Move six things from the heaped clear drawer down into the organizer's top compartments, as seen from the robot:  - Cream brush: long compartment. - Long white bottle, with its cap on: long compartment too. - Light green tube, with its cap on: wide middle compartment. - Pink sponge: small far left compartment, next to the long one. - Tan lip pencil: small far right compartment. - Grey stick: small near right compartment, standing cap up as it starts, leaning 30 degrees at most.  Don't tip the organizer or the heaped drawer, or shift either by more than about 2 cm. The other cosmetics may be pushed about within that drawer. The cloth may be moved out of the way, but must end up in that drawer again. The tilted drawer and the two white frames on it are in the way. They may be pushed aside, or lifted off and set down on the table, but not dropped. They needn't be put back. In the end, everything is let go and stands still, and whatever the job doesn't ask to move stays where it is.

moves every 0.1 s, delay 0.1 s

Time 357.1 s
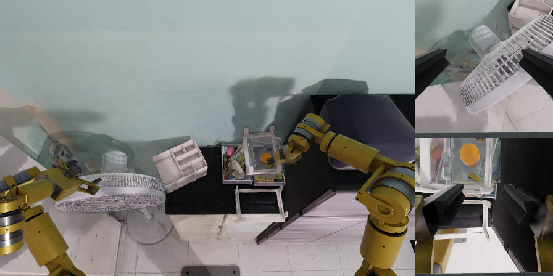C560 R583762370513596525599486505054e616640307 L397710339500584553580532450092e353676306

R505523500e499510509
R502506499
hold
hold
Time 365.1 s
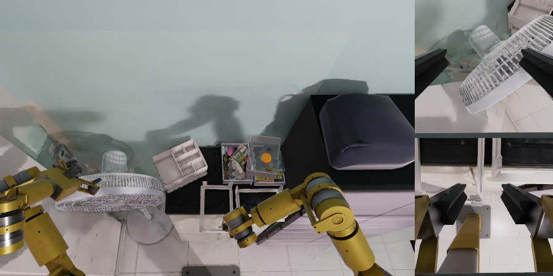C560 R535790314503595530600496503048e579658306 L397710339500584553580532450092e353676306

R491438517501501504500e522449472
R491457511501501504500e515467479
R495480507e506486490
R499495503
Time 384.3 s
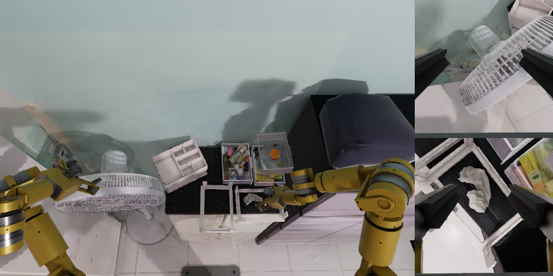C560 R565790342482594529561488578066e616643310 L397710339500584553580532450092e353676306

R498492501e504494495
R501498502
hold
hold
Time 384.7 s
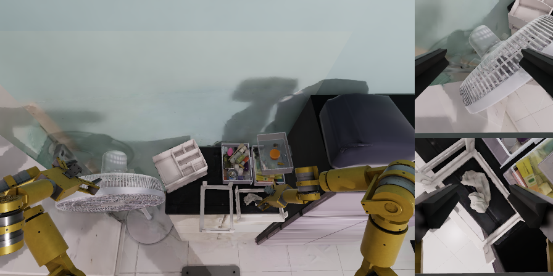C560 R565788342480594529561489578066e617641308 L397710339500584553580532450092e353676306

hold
R500500500500500500495
R500500500500500499495
R500500500500500500492
R500500500500500500492
R500500500500500500492
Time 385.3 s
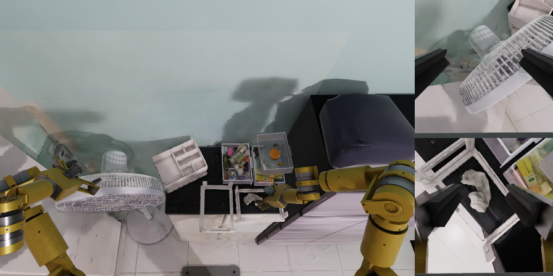C560 R565789342481594529561489578057e617641308 L397710339500584553580532450092e353676306

R500500500500500500492
R500500500500500500492
R500500500500500500492
R500500500500500500493
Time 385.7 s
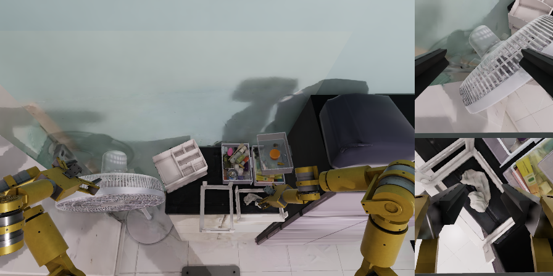C560 R565789342481594529561488578046e617641308 L397710339500584553580532450092e353676306

R500500500500500500495
hold
hold
hold
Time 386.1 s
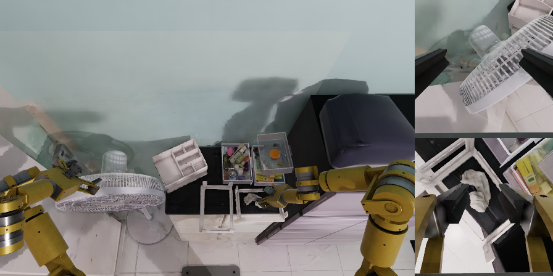C560 R565789342481594529561488578041e616641308 L397710339500584553580532450092e353676306

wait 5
R498493511501509500500e493497497
R493477530502527501500e484494492
R486464535502537502500e478492489
R484469522501529502500e481494490
R491486509501511501500e491497495
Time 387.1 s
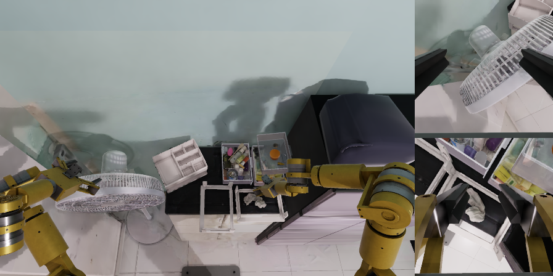C560 R561777353493593536589490545041e612639305 L397710339500584553580532450092e353676306

R497497502
hold
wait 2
R500500502500502500500e500501501
R498501507499506501500e498505504
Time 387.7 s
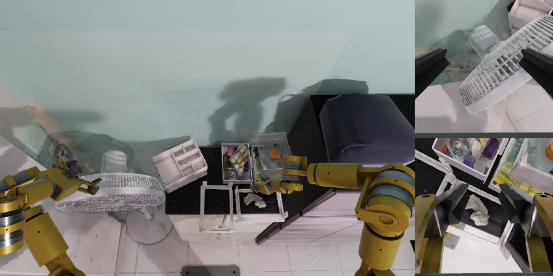C560 R561777353494593536590490542041e609639305 L397710339500584553580532450092e353676306

R494503515499510502500e494510508
R493506522499514503500e491515512
R492509526499518504500e488520515
R493511529498522504500e486524517
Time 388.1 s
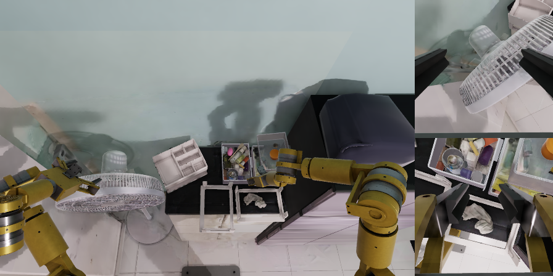C560 R558778362497593536597495523041e606645309 L397710339500584553580532450092e353676306

R492513530497524504500e484528518
R492514529497524504500e484531517
R492516527498525504500e483534517
R492517524498526505500e484536516
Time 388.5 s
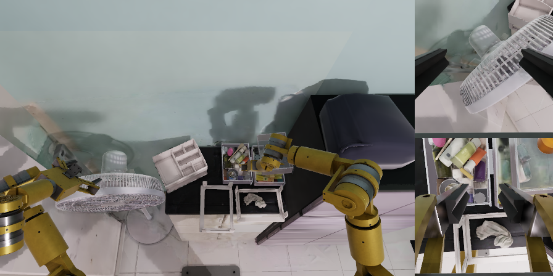C560 R555782374503594533600500491041e601654315 L397710339500584553580532450092e353676306

R491518520497524505500e484536514
R491517517497522505500e485536511
R490517513497521505500e486535509
R491515509497519504500e487533507
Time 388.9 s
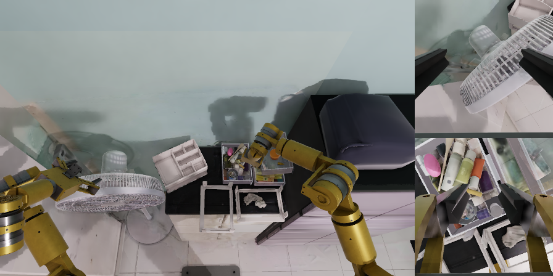C560 R551788383506596527588508452041e594670320 L397710339500584553580532450092e353676306

R492513505497515504500e489529505
R492511503498512503500e492523503
R494508502499509502500e494518502
R495506500499505501500e496511501
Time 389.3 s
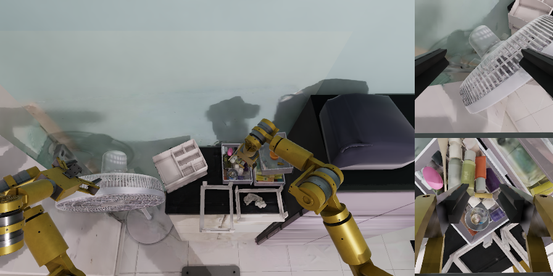C560 R548792385506597523576510436041e591679322 L397710339500584553580532450092e353676306

R499503499e499504500
hold
hold
hold
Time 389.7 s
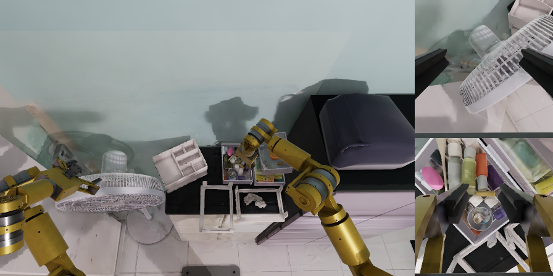C560 R547792385507597522575510435041e590682322 L397710339500584553580532450092e353676306

hold
R500507501e501504501
R501520502e500512503
R501524501e500514503
R501514499e501508502
R500504499
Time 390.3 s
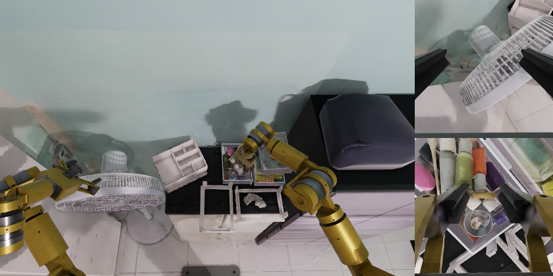C560 R548799385507597522575509435041e590686323 L397710339500584553580532450092e353676306

hold
hold
hold
R500500500500500500495
R500500500500500500495
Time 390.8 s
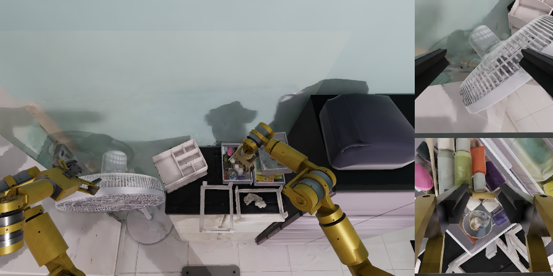C560 R548800385507597522575509435040e589686323 L397710339500584553580532450092e353676306

R500500500500500500492
R500500500500500500492
R500500500500500500492
R500500500500500500492
